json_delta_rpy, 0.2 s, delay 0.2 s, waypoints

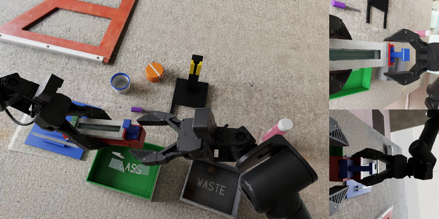R 328 113 163, -8 94 -34, 99 6 -8, 76. L 325 196 123, 0 -80 -60, -99 -6 8, 52. Camera 157 -5 761, 40 10 -91, 25 -97 0

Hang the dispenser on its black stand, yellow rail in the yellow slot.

{"right": {"position": {"x": -40.5, "y": -96.6, "z": -4.4}, "rotation": {"roll": -4.2, "pitch": 0.2, "yaw": -7.0}, "grip": 0.57}, "left": {"position": {"x": 14.8, "y": -16.7, "z": 9.9}, "rotation": {"roll": 8.7, "pitch": -7.1, "yaw": -7.1}, "grip": 0.35}}
